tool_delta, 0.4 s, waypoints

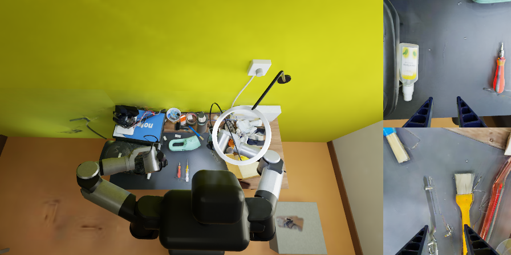R 177 1255 351, -5 97 24, 94 -3 34, 41. L -186 1157 202, 0 99 14, 100 0 -2, 29. Camera 1308, 1 93 36, 100 -1 0

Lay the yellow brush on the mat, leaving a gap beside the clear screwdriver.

R513528508500502495500 L500500500500500500501
